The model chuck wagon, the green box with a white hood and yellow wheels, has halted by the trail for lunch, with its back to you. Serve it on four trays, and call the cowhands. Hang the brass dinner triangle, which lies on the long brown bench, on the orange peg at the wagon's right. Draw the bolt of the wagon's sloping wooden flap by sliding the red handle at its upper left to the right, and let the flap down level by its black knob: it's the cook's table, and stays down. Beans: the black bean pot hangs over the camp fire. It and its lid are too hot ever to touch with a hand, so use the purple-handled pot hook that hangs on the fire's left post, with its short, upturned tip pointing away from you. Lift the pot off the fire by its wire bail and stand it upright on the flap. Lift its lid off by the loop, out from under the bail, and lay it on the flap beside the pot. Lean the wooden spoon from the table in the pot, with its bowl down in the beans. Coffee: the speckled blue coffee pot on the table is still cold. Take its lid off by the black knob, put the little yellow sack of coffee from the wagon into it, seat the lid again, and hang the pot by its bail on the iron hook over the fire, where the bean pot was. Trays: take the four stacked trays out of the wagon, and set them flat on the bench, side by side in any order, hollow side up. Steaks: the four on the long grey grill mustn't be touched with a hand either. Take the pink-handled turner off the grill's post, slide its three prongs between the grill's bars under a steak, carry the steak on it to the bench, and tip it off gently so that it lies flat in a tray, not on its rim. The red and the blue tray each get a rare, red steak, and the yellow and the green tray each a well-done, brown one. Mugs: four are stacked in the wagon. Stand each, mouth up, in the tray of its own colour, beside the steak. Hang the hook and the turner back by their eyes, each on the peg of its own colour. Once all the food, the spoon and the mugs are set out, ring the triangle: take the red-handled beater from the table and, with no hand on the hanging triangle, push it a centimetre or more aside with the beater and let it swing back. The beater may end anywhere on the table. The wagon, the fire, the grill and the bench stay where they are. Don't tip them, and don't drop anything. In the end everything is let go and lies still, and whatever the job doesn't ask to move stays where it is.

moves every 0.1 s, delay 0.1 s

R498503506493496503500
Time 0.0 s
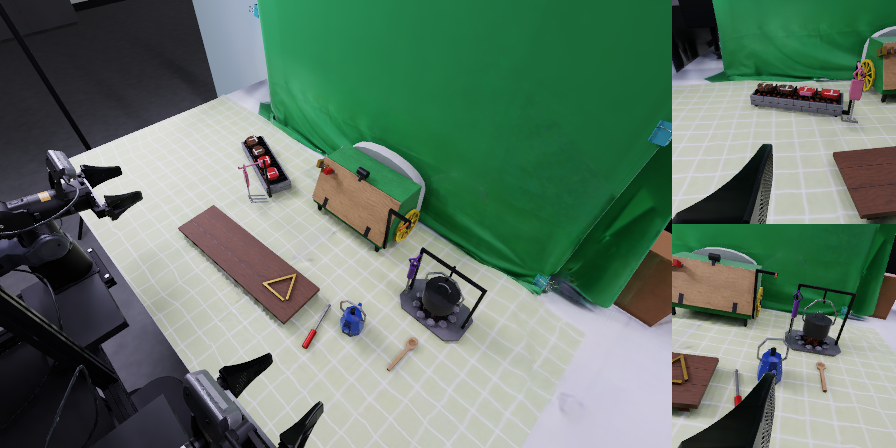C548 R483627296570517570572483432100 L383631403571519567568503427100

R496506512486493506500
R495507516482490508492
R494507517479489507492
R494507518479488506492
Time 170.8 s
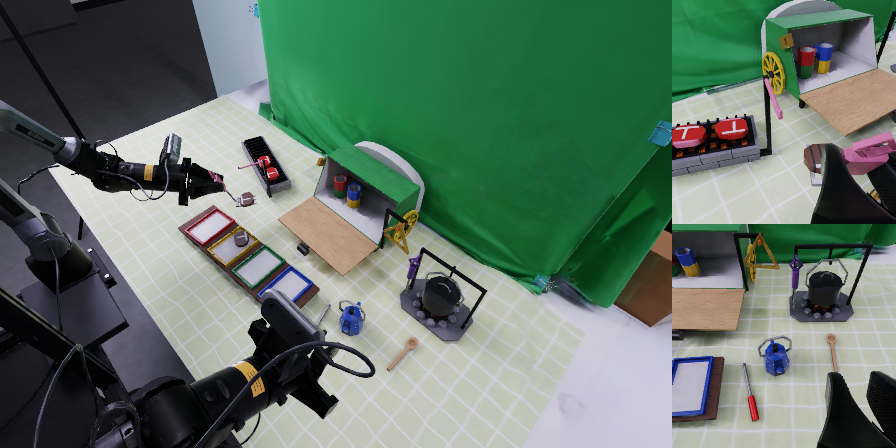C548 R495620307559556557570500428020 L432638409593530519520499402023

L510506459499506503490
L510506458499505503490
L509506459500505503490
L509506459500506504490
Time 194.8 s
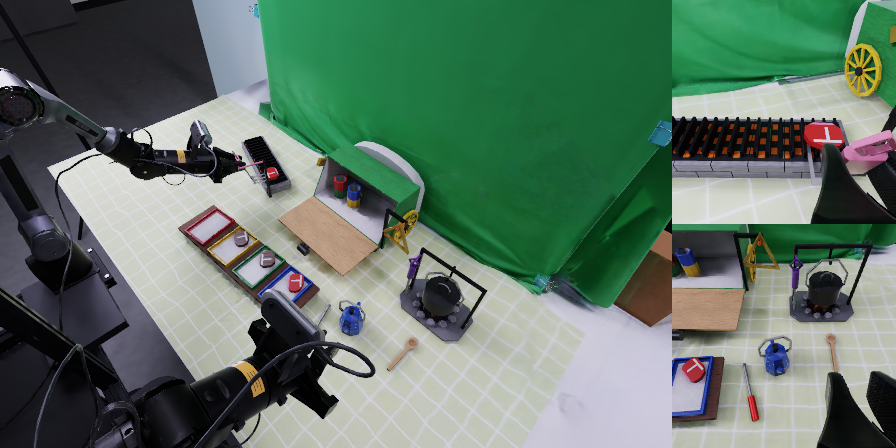C548 R495619307559556557570500428020 L437645438583535542545499411023

L507502502
L507500502
L508500501
L507502502
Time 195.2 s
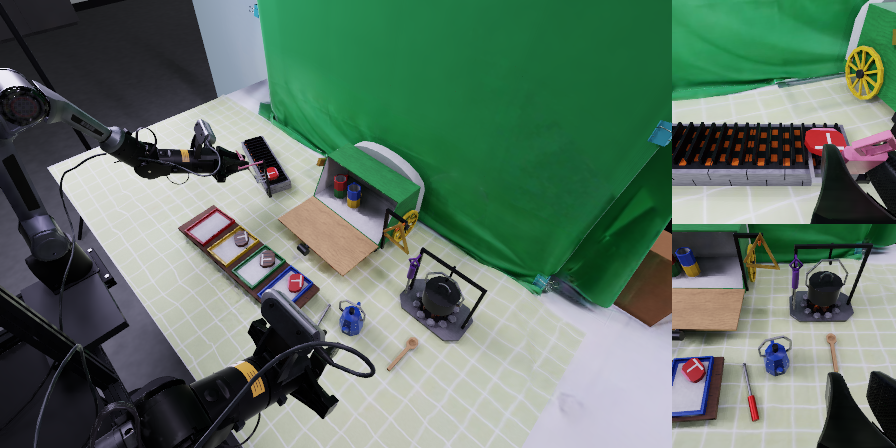C548 R495619307559556557570500428020 L439645439584535542545499411023

L506503501
L506503502
L507503501499500500490
L506503501
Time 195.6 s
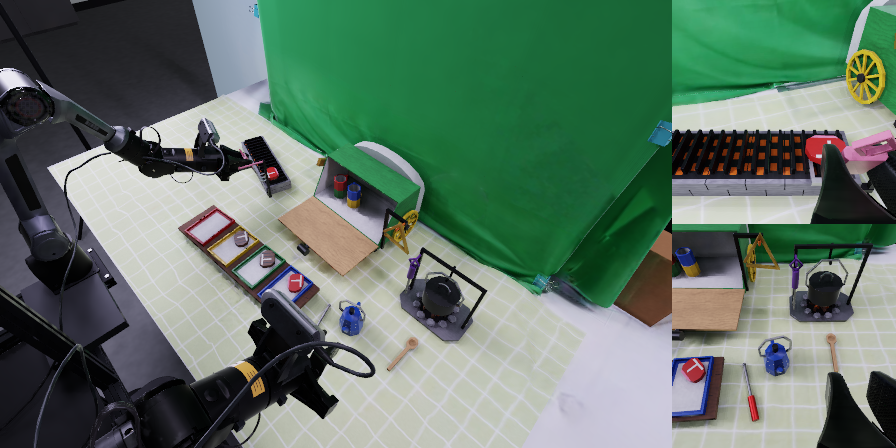C548 R495619307559556557570500428020 L441645440584534542545499411023

L503502500500500500490
L500499500501500499490
L499496499501500498490
L498493498502500497490
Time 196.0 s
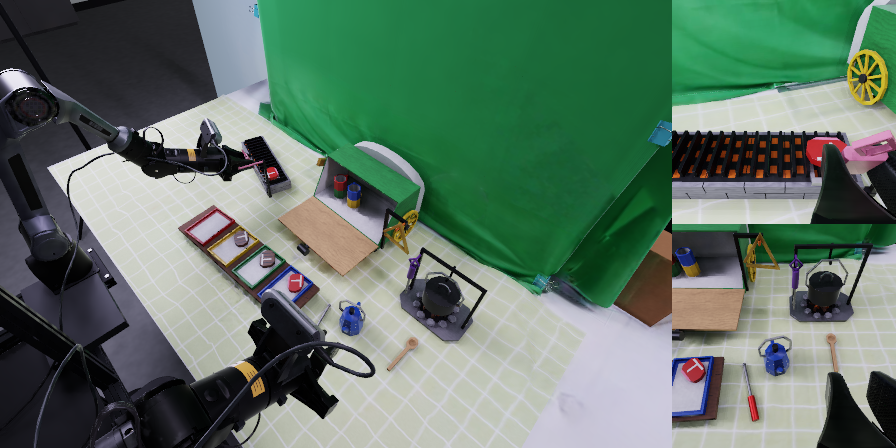C548 R495619307559556557570500428020 L442645440584534542545499411023

L497494498501500497490
L496493497501500497490
L495492497501500497490
L495492497
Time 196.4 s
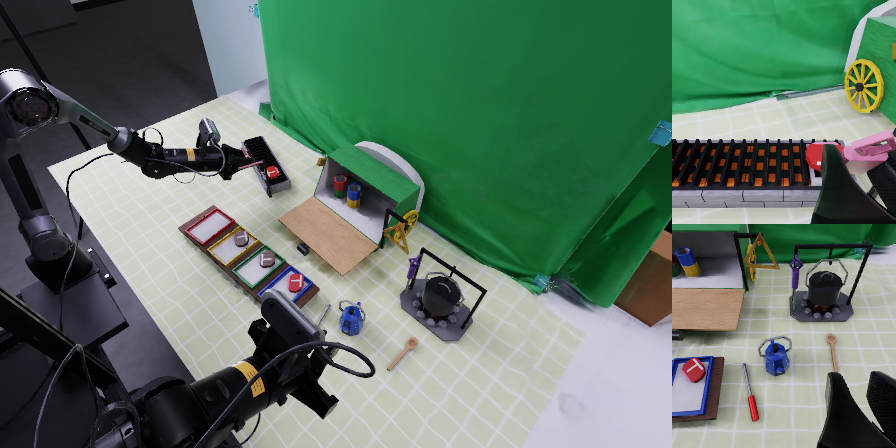C548 R495619307559556557570500428020 L442643440585530542545499410023

L496493498
L497495498
L497497497
L497497497
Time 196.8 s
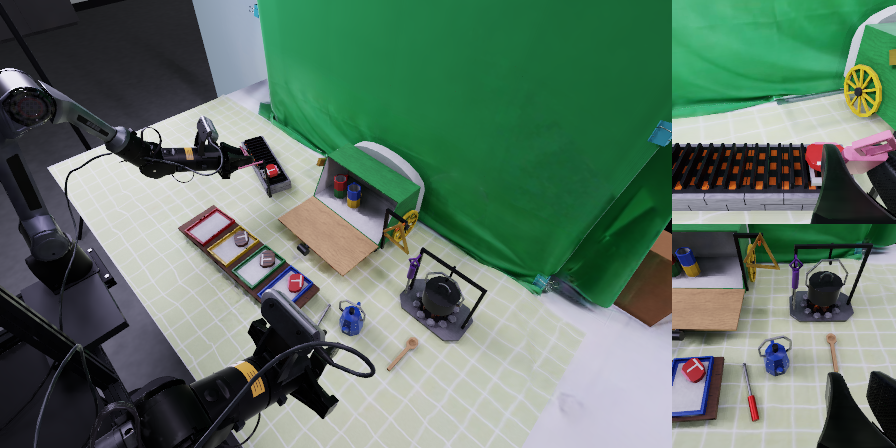C548 R495619307559556557570500428020 L442642440586529543545499411023

L497497497
L498498498
L499500498
hold
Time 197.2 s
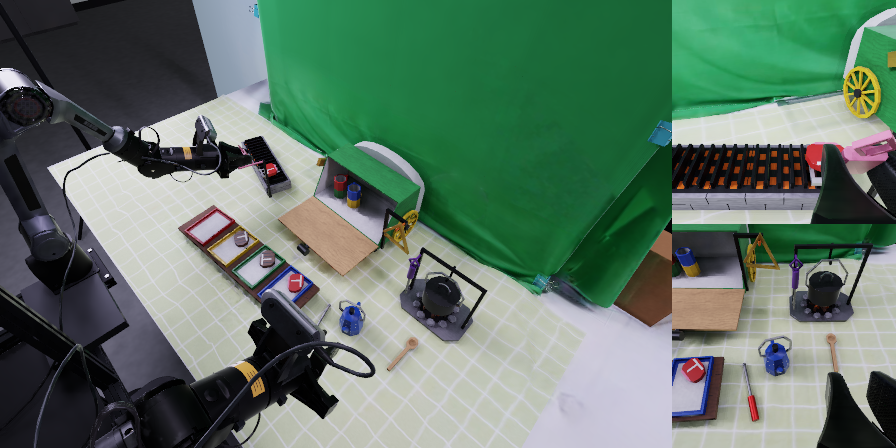C548 R495619307559556557570500428020 L441641440586528543545499411023

hold
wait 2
L487499493
L474498486
L477498488
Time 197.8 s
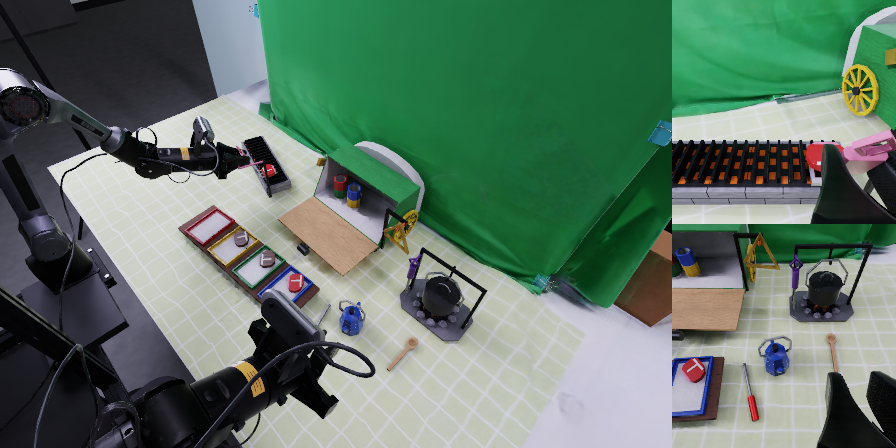C548 R495619307559556557570500428020 L439641438586529543545499411023

L475497486
L471496484
L477497487
L477497484
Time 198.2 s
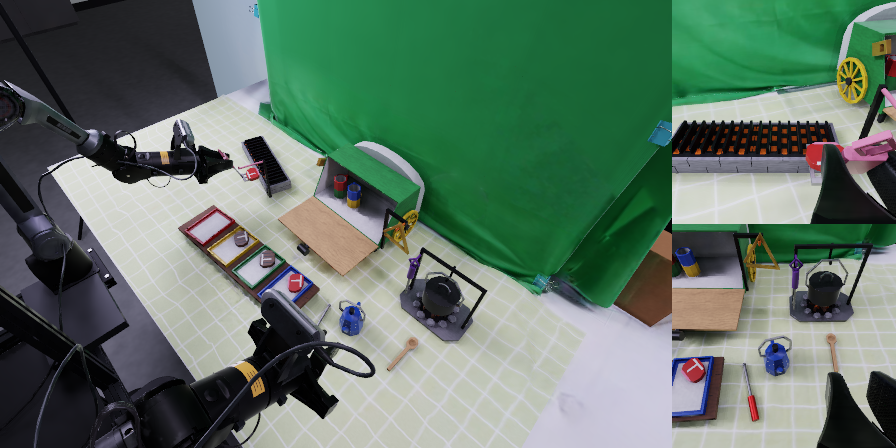C548 R495619307559556557570500428020 L429640433586529543545500411023

L474497480
L479498483
L481500478499500502490
L482501472498501503490
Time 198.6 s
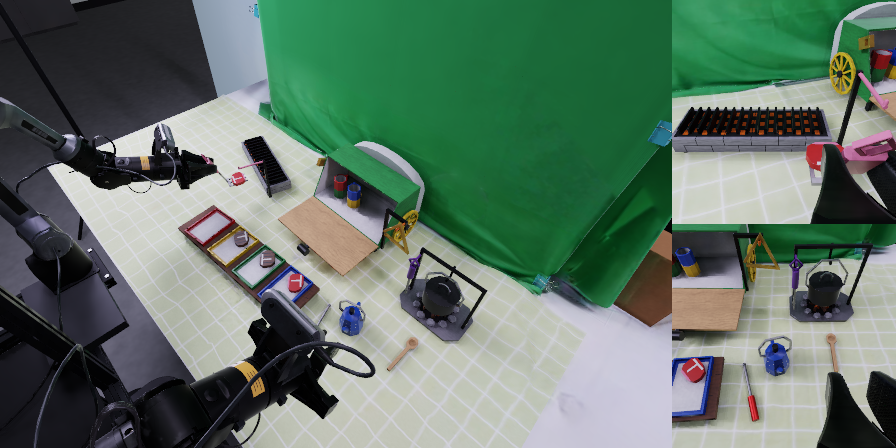C548 R495619307559556557570500428020 L422639427586528543545500410023

L482503471498501503490
L484506467497501505490
L484507463496502505490
L484507463496501506490
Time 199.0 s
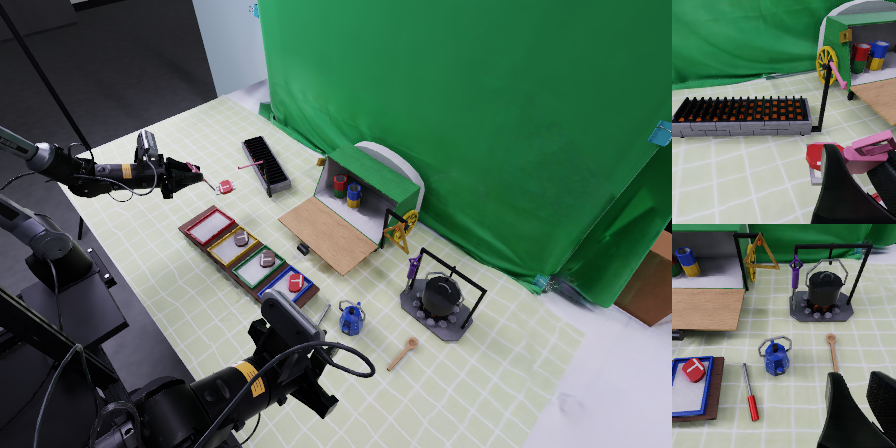C548 R495619307559556557570500428020 L416638417586530541543501410023

L483508463495500506490
L482508463495500506490
L484508470495500505490
L488509477495499506490
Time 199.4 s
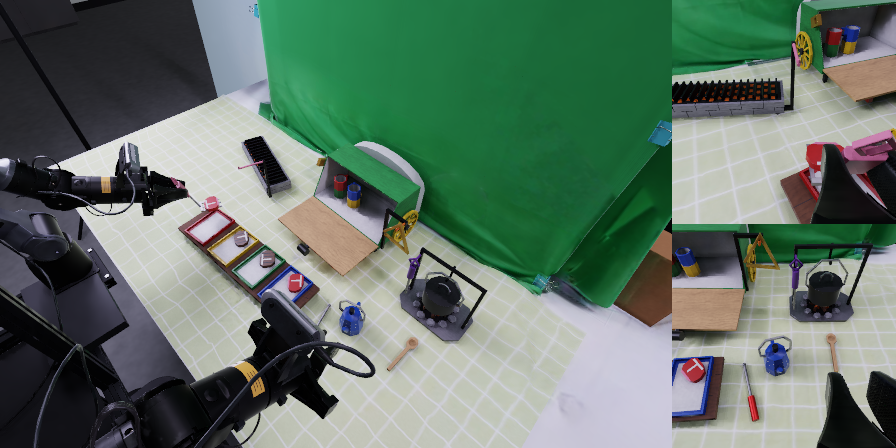C548 R495619307559556557570500428020 L410638404586535538540501408023

L491509482495499508490
L497513490493499513490
L502516497491499518490
L507508502492499517490
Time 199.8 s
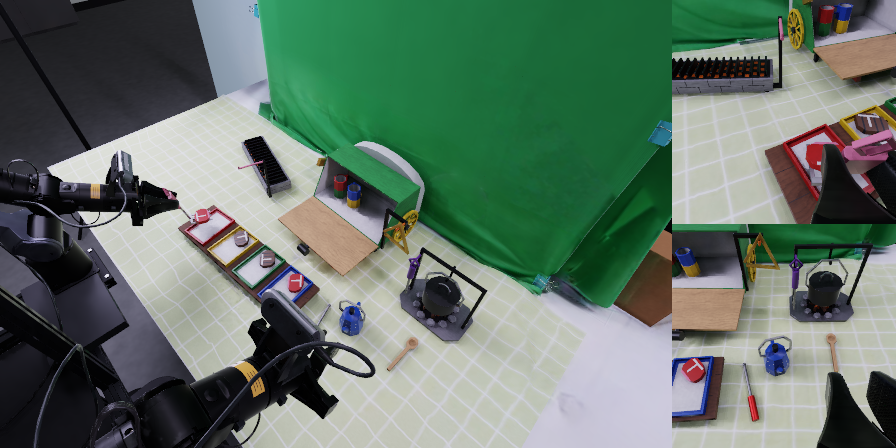C548 R495619307559556557570500428020 L408641398582544536541500409022

L509505504492500516490
L509504503493500516490
L509503502493501515490
L508502502493501515490
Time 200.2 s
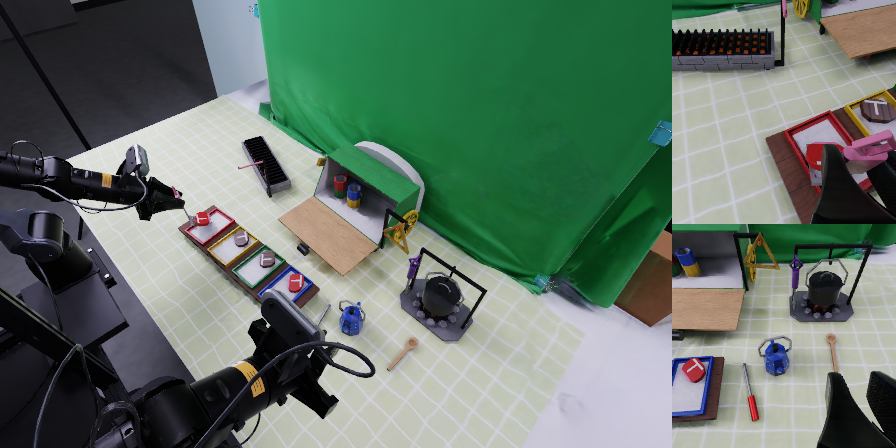C548 R495619307559556557570500428020 L410641400573559533542500409022

L508501502493501515490
L506502500494501511490
L503503499496501506490
L502504499498501504490
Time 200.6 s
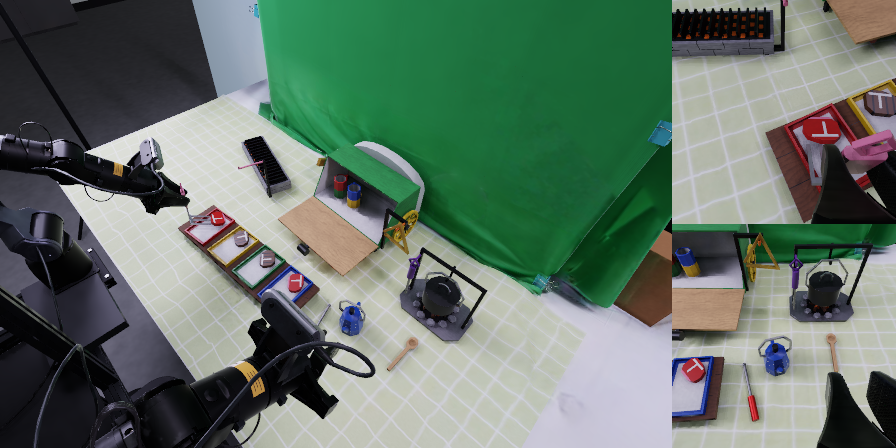C548 R495619307559556557570500428020 L412642400564571529541500409022

L502503499499501503490
L498501498
L494499497
L490491494500500498490
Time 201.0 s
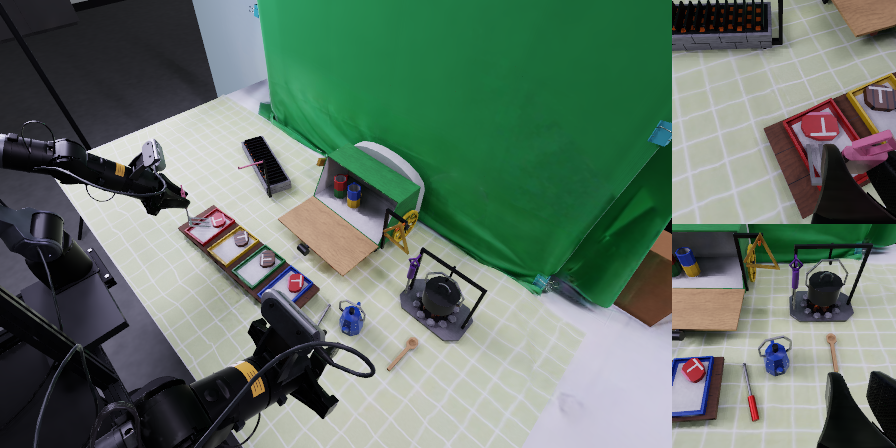C548 R495619307559556557570500428020 L411642400563572528541500409022

L487482492503500493490
L490487494502500494490
L494497495
L497503497
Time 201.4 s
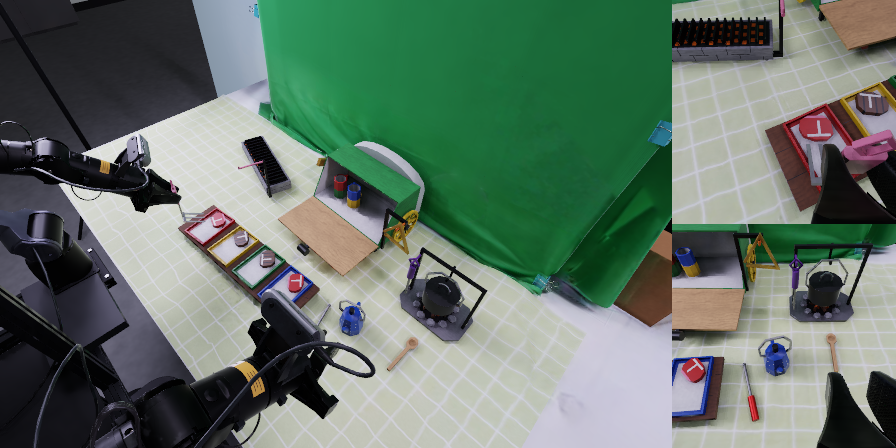C548 R495619307559556557570500428020 L409637399568567530541500409022

L498504497
L498503498
L498503498
L498502498
L499502498
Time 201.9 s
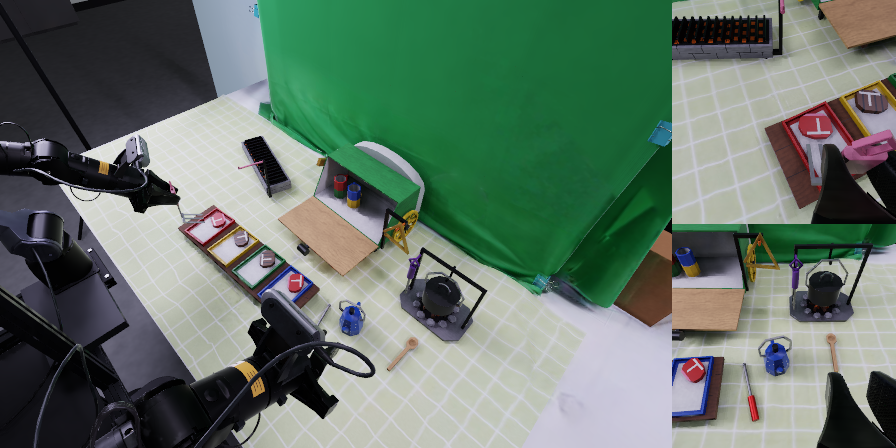C548 R495619307559556557570500428020 L408637398568567530541499409022

hold
hold
hold
hold
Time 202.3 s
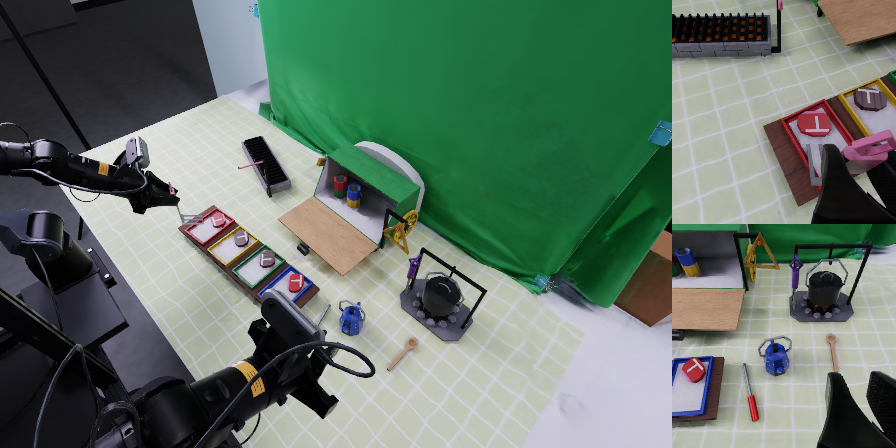C548 R495619307559556557570500428020 L408638398568567530541499409022

L505497507503499500490
L511495513506498499490
L517491518508497497490
L522487521508497495490
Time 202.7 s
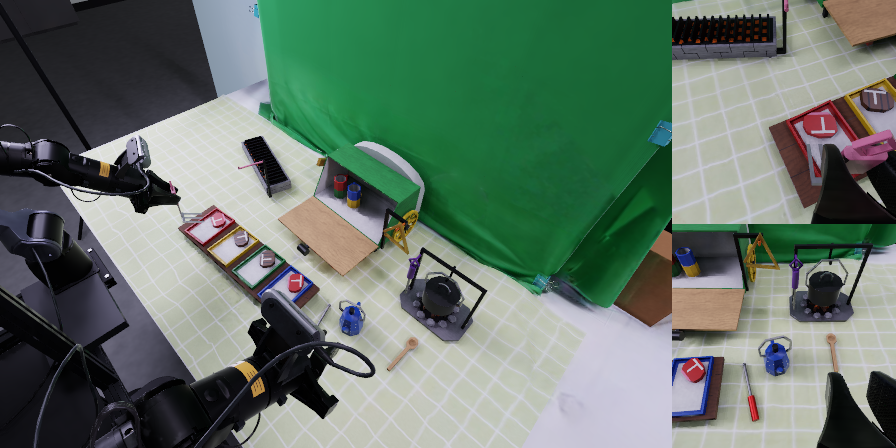C548 R495619307559556557570500428020 L409638400567567533542502409022

L528487525505497495490
L532489529502498496490
L528492526500499497490
L522495521
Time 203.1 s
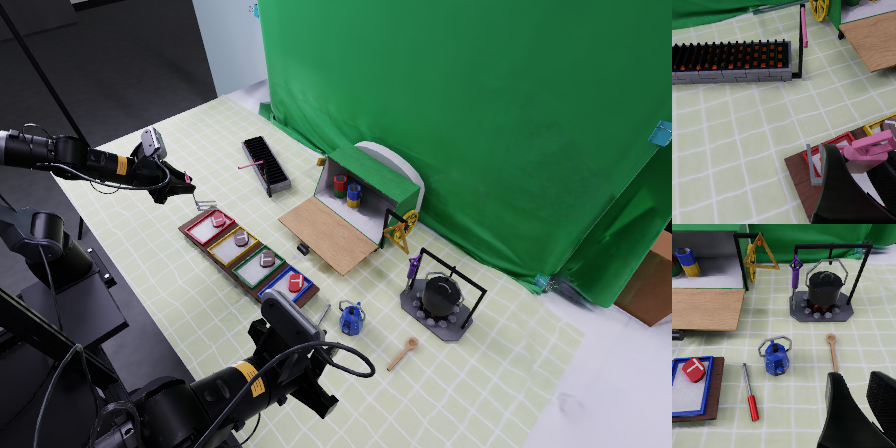C548 R495619307559556557570500428020 L416636407567564538545506411022

L517498516499500498490
L515498514498500499490
L513498513
L512498512498500498490
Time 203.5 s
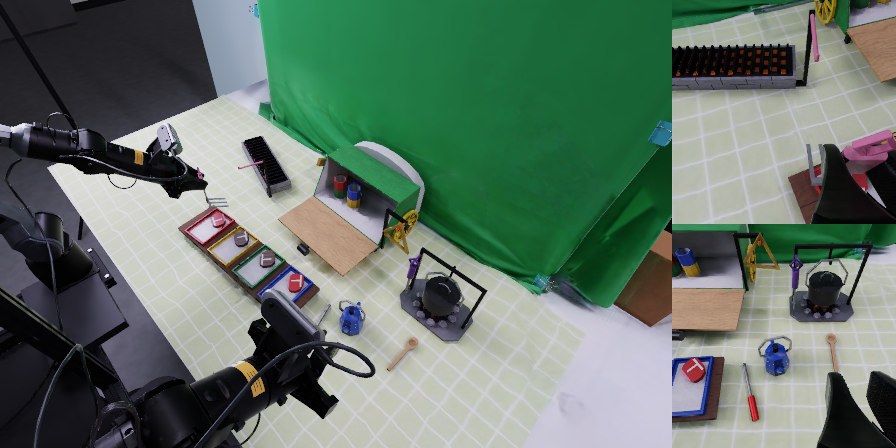C548 R495619307559556557570500428020 L421637411566566537546504411022

L511500512
L512500513499500498490
L514501516
L516502518
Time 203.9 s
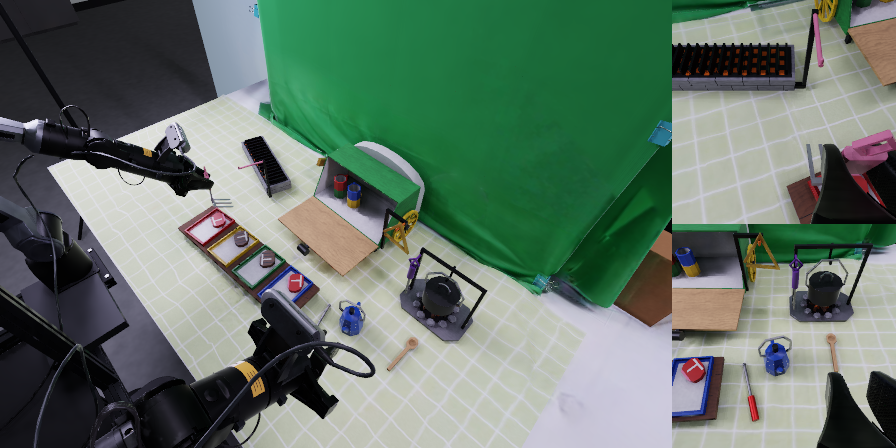C548 R495619307559556557570500428020 L423639413566567534545501411022

L518505520503499499490
L519506521504499500490
L515504517503498500490
L512502514503498499490
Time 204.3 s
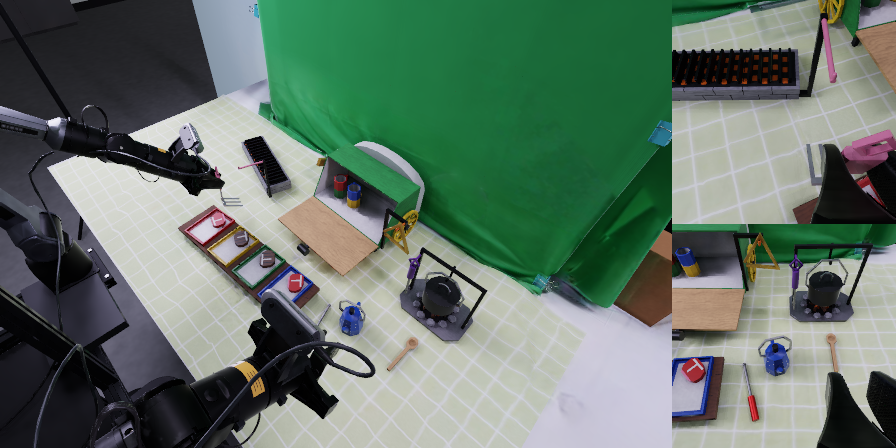C548 R495619307559556557570500428020 L428642417565568535545503411023

L510501512504498499490
L511501511504499498490
L511501509503500498490
L511500508502500497490
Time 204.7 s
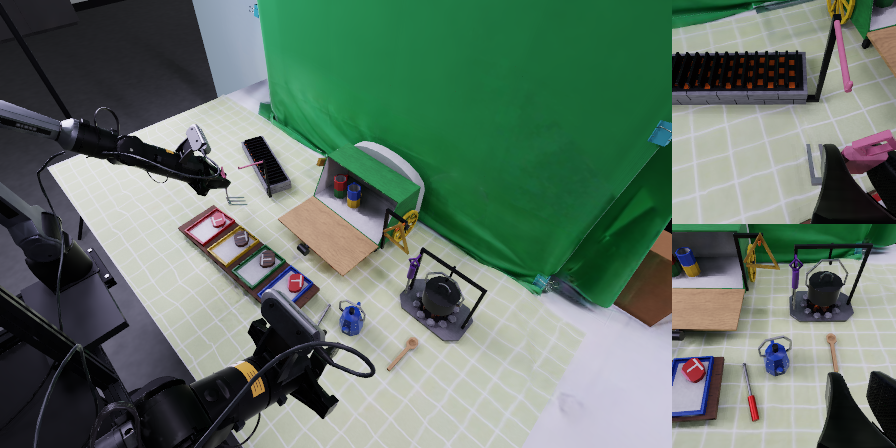C548 R495619307559556557570500428020 L430644419564567537546504412023

L511501508501500496490
L511501508500501495490
L512501508499501494490
L512500508497502494490
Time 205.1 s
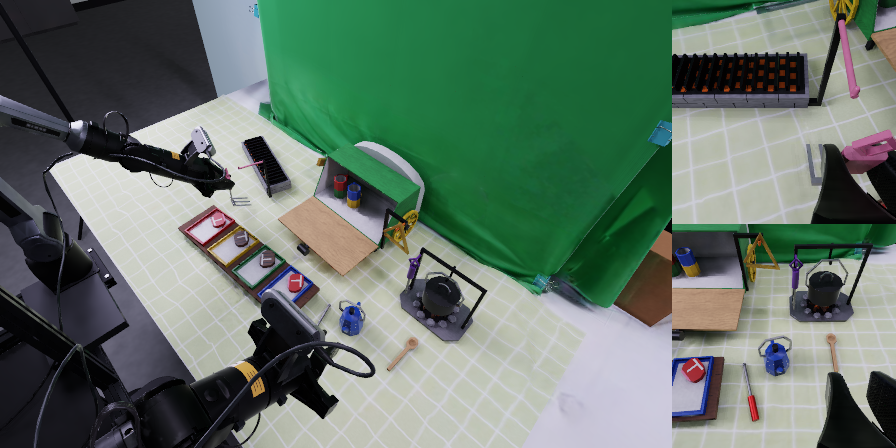C548 R495619307559556557570500428020 L433646420565567537547504412023

L512500507496502494490
L509499506497501496490
L508497504499501497490
L506496504
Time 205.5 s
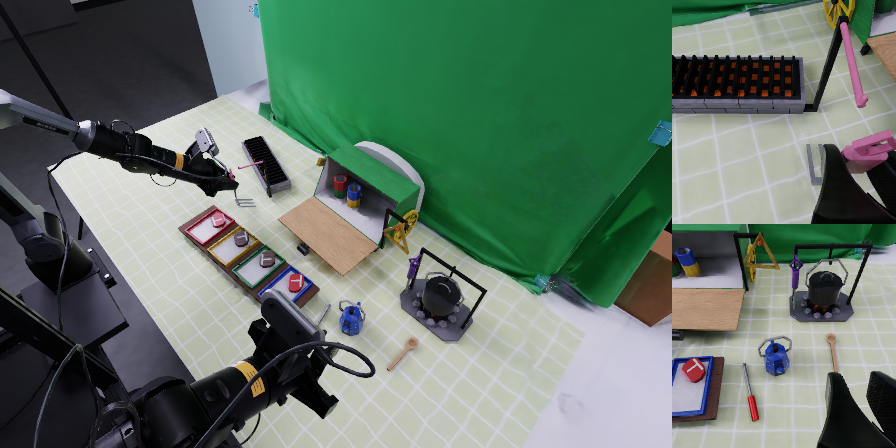C548 R495619307559556557570500428020 L434647421567566534545500411022

L505496504
L505496505
L505496505
L504497504
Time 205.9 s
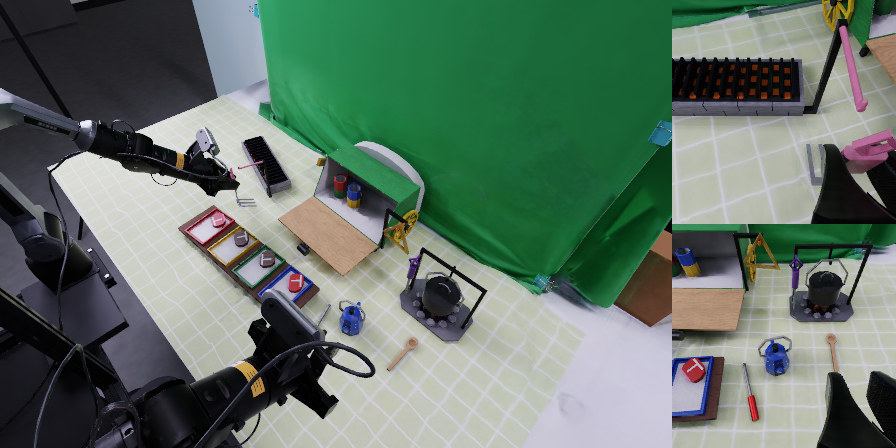C548 R495619307559556557570500428020 L435647421568565534545500411022

L502498502
hold
hold
hold
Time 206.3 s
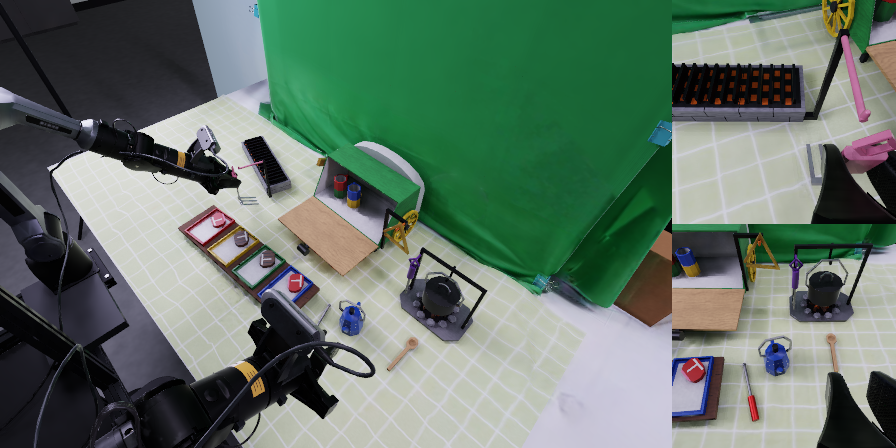C548 R495619307559556557570500428020 L436646422569564534545499411022

L502500501
L503500503
L504500504
L504500504
L505500503
L505500503
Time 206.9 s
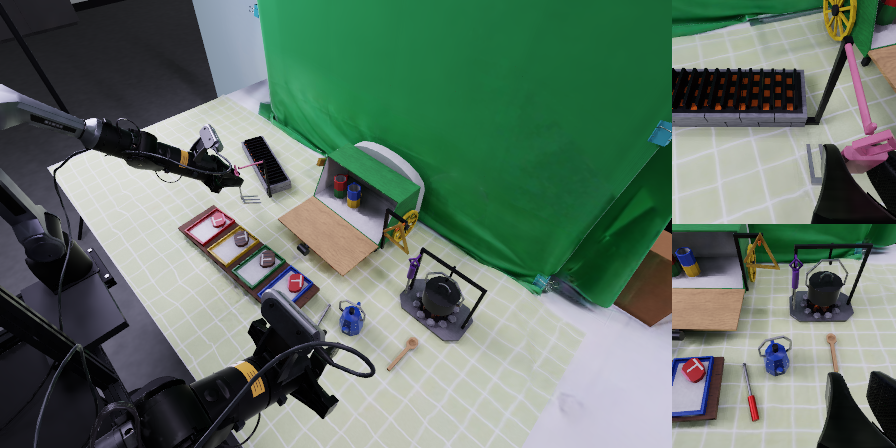C548 R495619307559556557570500428020 L437646423569564534545499411023

L506500503
L506500502
L506501502
L505502503
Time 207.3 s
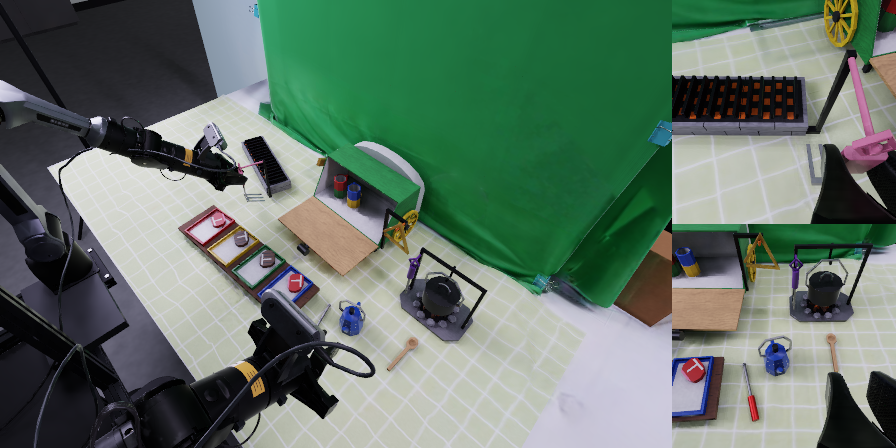C548 R495619307559556557570500428020 L440646425569564534545499411023

L505502502
L504502501
L502504500
L500506499
